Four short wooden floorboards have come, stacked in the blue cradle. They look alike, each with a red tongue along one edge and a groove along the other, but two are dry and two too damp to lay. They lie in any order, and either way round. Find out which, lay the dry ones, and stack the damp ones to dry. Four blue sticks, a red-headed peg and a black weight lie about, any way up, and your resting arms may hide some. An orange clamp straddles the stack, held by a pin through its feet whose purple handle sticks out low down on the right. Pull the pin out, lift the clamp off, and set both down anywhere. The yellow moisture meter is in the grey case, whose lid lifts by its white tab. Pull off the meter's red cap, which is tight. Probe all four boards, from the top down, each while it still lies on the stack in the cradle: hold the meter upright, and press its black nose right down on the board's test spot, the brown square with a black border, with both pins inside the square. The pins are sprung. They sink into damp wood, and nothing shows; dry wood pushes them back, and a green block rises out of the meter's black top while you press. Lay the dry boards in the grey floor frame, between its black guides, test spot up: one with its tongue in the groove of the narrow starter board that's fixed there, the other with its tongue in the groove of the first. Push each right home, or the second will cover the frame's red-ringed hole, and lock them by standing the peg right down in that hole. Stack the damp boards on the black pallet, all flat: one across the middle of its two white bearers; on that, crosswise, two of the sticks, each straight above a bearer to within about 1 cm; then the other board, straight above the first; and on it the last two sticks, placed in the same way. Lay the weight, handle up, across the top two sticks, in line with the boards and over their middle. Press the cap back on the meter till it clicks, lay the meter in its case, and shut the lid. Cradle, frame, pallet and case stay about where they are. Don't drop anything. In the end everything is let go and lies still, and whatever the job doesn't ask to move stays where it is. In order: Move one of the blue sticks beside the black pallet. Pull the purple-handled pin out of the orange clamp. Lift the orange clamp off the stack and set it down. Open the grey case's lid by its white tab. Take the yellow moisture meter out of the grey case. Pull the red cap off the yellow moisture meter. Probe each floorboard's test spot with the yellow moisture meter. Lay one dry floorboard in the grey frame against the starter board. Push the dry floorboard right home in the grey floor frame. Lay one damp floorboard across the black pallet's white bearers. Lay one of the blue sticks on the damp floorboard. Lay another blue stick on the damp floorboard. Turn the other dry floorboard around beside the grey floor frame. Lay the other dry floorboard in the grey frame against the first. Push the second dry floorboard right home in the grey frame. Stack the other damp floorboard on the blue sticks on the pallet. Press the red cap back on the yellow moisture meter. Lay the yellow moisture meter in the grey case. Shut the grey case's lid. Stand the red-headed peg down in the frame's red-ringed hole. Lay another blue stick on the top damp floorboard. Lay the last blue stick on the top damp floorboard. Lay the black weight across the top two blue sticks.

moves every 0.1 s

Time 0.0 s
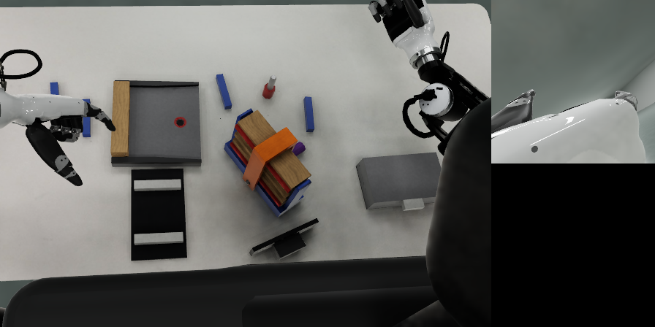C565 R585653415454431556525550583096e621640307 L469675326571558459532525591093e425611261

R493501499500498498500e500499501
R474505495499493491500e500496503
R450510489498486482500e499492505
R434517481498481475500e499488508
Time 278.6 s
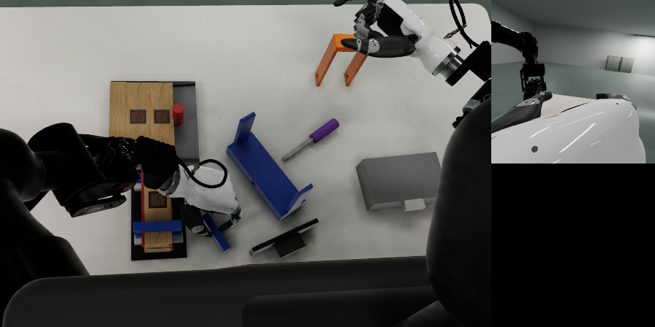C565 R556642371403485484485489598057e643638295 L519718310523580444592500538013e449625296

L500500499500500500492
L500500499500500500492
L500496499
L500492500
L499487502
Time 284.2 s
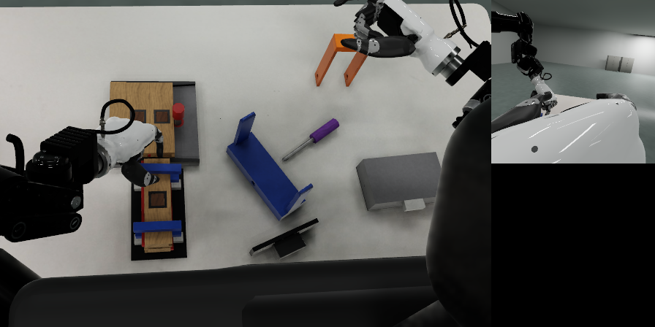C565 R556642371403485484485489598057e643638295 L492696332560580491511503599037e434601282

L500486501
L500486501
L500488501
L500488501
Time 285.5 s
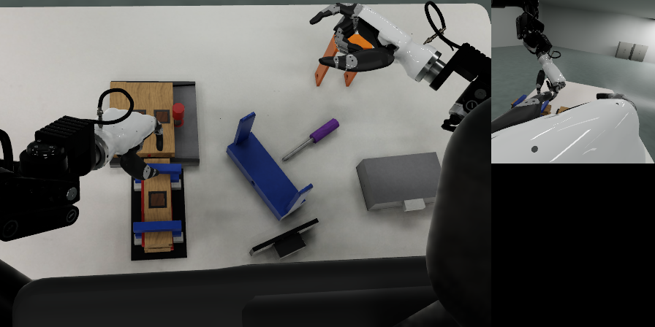C565 R549648367403498477478486597057e642636298 L492689332560580491511503599037e433597278

R460530467511487482500e489491515
R460534463514485480500e486490517
R462536458517483479500e484488518
R467538456520481479500e483485518
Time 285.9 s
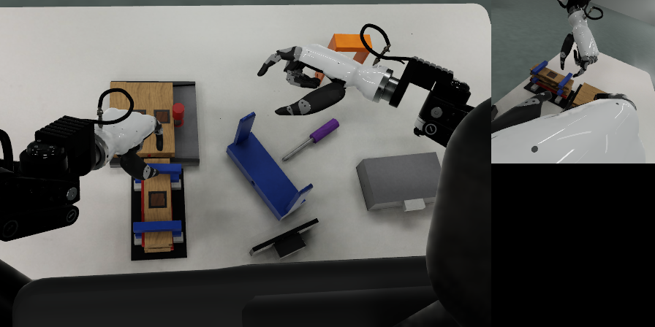C565 R533664352414533461453478586057e637632304 L492689332560580491511503599037e433597278

R473539454523479480500e482483519
R480539454524477481500e481481518
R488538454525475481500e480480517
R497537457526474483500e480478515
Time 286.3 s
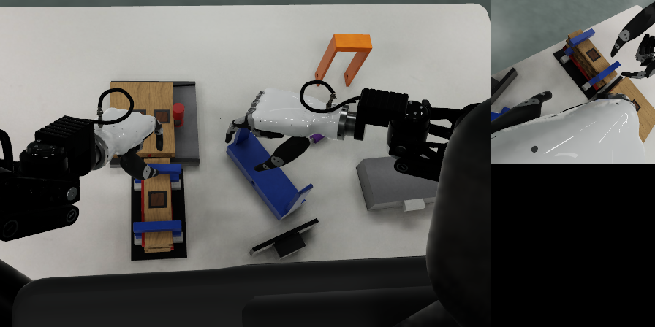C565 R525683332448574458418471550057e628623312 L492689332560580491511503599037e433597278

R504534459525473486500e480477514
R512532462524473487500e480476512
R518529465522473488500e480476510
R524527469519473489500e480477508
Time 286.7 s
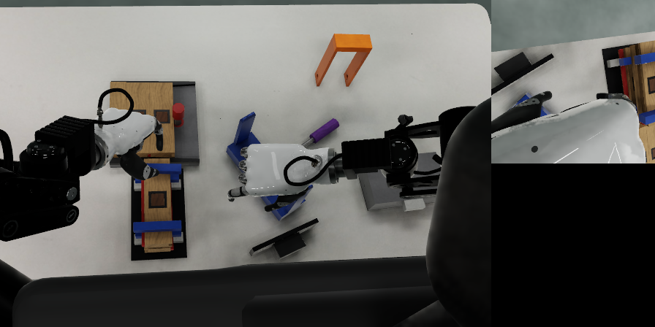C565 R532697317479594473402479504057e621614317 L492689332560580491511503599037e433597278

R528523474516474490500e481478506
R530519478513476491500e483479505
R530516482511478492500e485482503
R528513485509481493500e487484502
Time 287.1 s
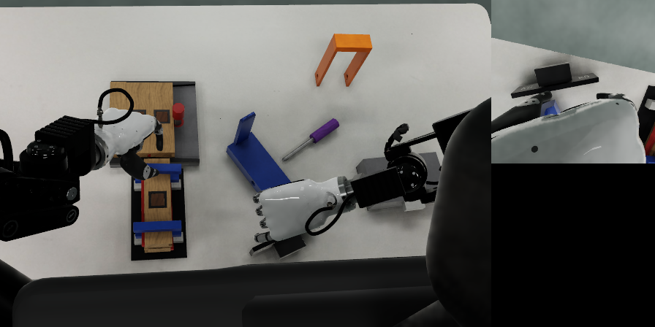C565 R544705308498599487405494468057e614606319 L492689332560580491511503599037e433597278

R524509489506485494500e489487501
R518505492504490496500e492490500
R511503495502494498500e496494500
R504501497500497499500e498498500
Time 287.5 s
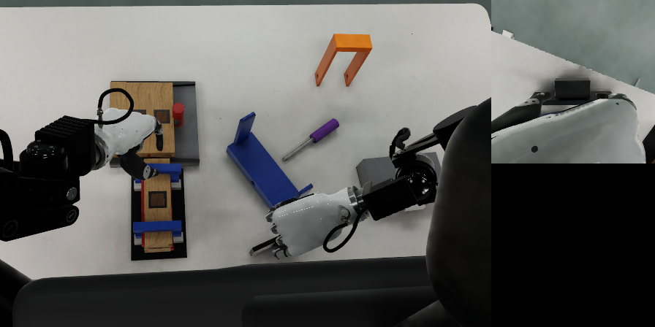C565 R551707305504600492410501456057e612602319 L492689332560580491511503599037e433597278

hold
hold
hold
hold
R500504500500500500516
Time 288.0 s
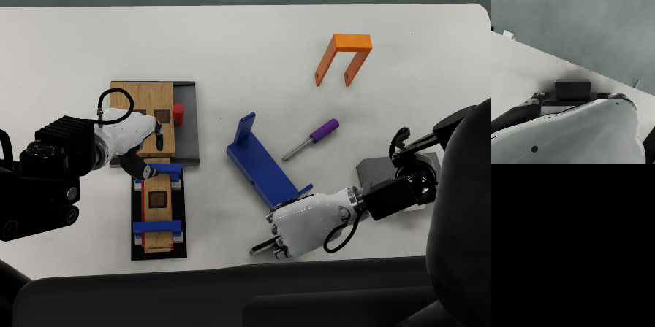C565 R551707305505600492410501456057e612602319 L492689332560580491511503599037e433597278

R500508500500500500516
R500517499500500500515
R501522498500500500510
R501515497499500500506
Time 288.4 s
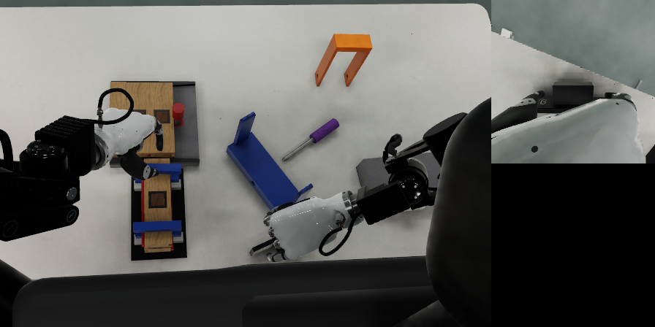C565 R551713306504600493410501456076e610608319 L492689332560580491511503599037e433597278

R501509498
R501509499
R501507498500500499460e494503500
R500503498500500499460e495500500
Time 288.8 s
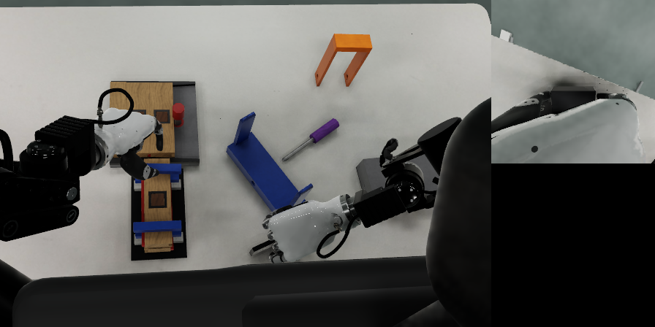C565 R551716305505600493410501456059e609610319 L492689332560580491511503599037e433597278

R500500499500499500460
R500500500500500500460
R500500500500500500460
R500500500500500500460
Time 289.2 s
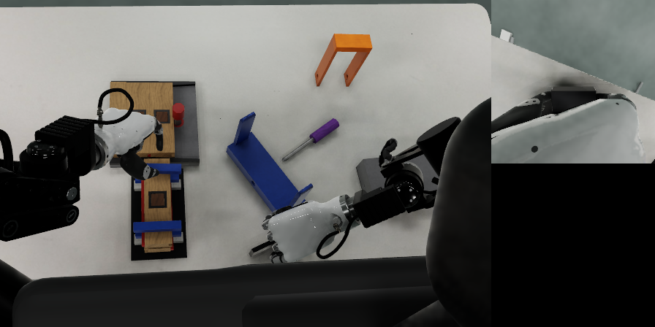C565 R551716305505600493411501455053e609609319 L492689332560580491511503599037e433597278

R500496500
R500493500
R500486500
R500481500
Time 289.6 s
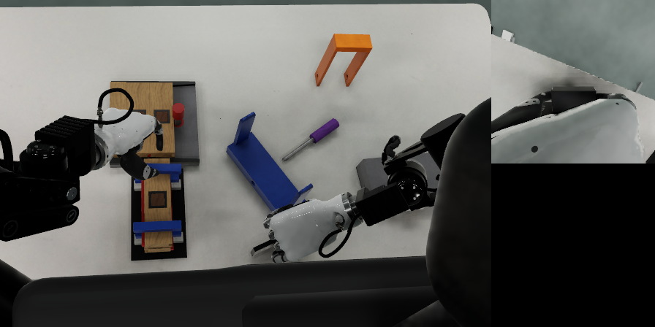C565 R551712305505600493411502455053e609607319 L492689332560580491511503599037e433597278

R499483501
R499488501
R500494500
R500498500
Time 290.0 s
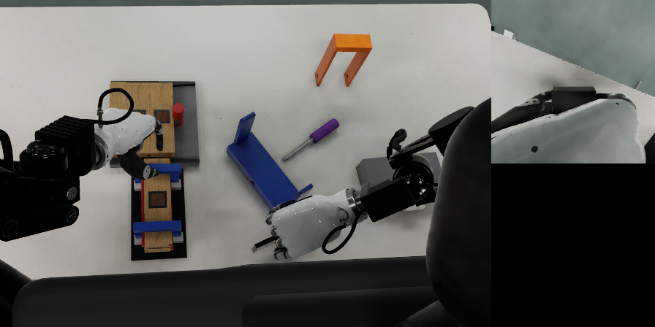C565 R551709305505600493411501455053e610603319 L492689332560580491511503599037e433597278

hold
hold
R497499500499502501490e502501500
R490497499497506503490e505506500
R482495498494511505490e509512500
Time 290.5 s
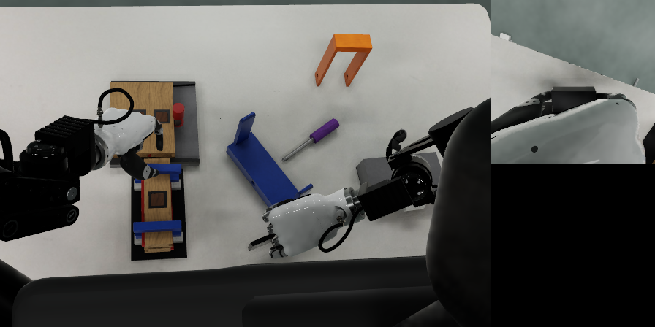C565 R549708305503600491409499459053e611604319 L492689332560580491511503599037e433597278

R474493499491516506490e512517499
R469490502488521507490e515522497
R468487504485524509490e519526495
R469484508481527509490e521529493
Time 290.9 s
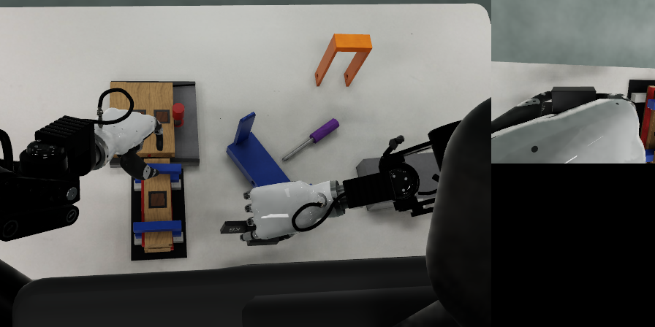C565 R537704306488596476402485488053e617612318 L492689332560580491511503599037e433597278

R472482513478530509490e523531490
R477480518475531510490e525532486
R485479521472531510490e526532483
R492478525471531510490e526531480
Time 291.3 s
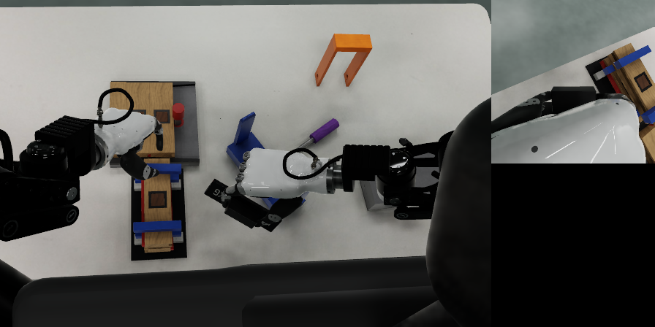C565 R526694314455576452413477545053e627626311 L492689332560580491511503599037e433597278

R499478528471529511490e525529477
R506479531471528512490e524527475
R513480532471526513490e523524473
R519480531473523513490e521520473
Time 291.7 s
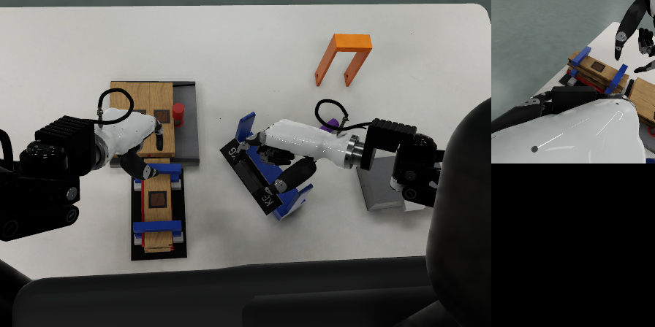C565 R529684327425543450442492581053e637637301 L492689332560580491511503599037e433597278

R523481530476521513490e519516474
R525483528480518513490e517513475
R525486524483515511490e514511478
R523488520487512510490e511508481
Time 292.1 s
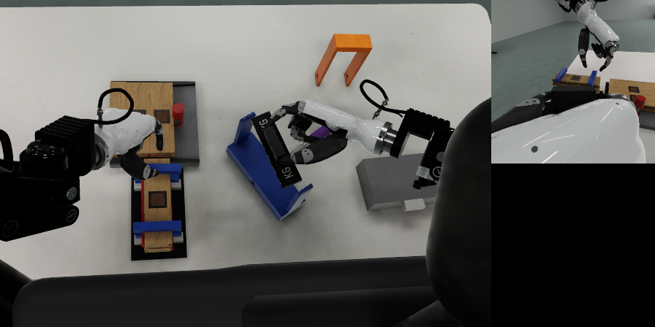C565 R538677338409515462463509593053e643642292 L492689332560580491511503599037e433597278

R518491514491509508490e508505486
R512495508495505504490e505503491
R505497502498502501490e502501496
hold
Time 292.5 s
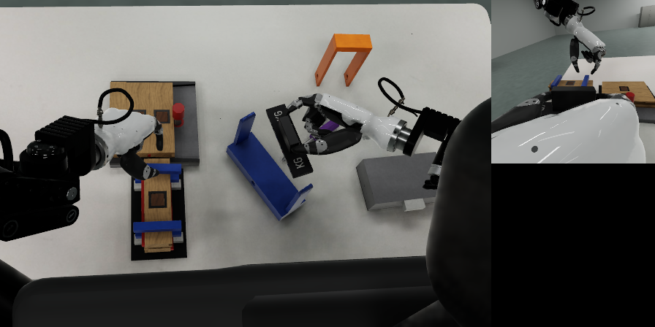C565 R542675341406509468469513594053e645643289 L492689332560580491511503599037e433597278

R499498499
hold
hold
L515488510505509500500e504498505
L548462528514530501500e512494517
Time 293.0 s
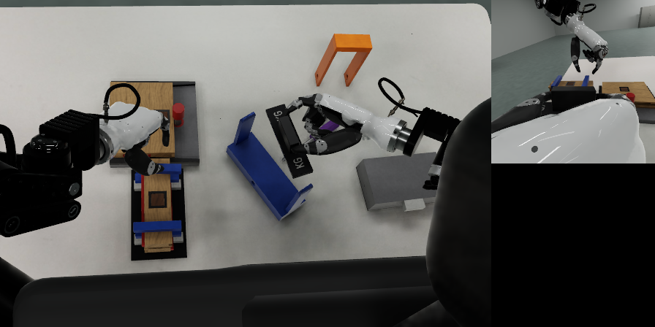C565 R542675341406509468469513594053e645643289 L497685336558580489523497597037e434596280

L570443535520544504500e521489526
L555455522516535505500e520490523
L525481508507515503500e510495511
L505498501501503501500
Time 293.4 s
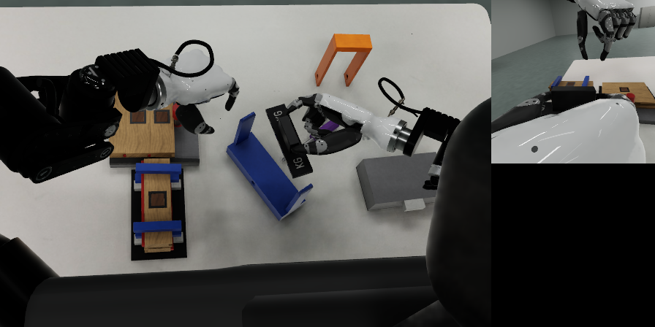C565 R542675341406508468469513594053e645643289 L515670343550585483557483580038e440593287

hold
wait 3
L509498501502505502500e504500505
L529493502508518504500e515500517
L552489501513531507500e528500528
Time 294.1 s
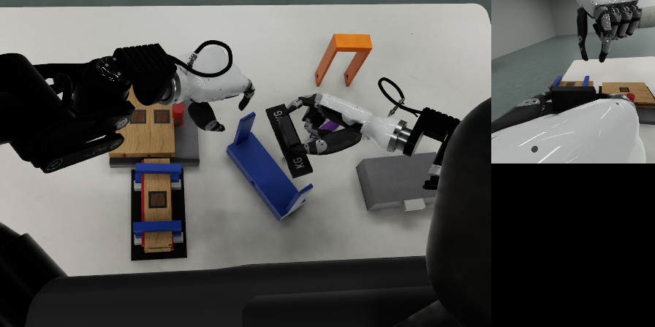C565 R542675341406508468469513594053e645643289 L522668343542589482572480567038e443593290

L563489498516536508500e536501533
L558493493514532508500e536502529
L539497492508521506500e526502519
L517500495503509503500e512501508
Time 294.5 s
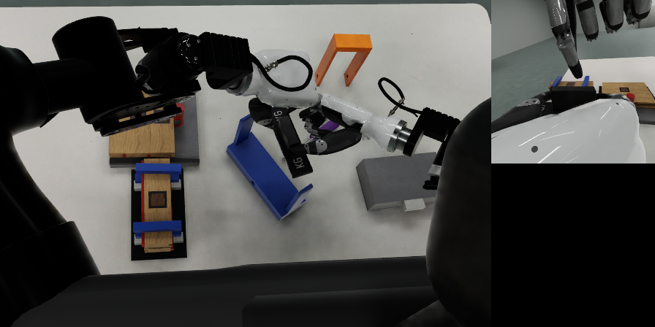C565 R542675341406508468469513594053e645643289 L541666341527595484592479532038e455594300

L504501499
hold
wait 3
L501503499
L501506499
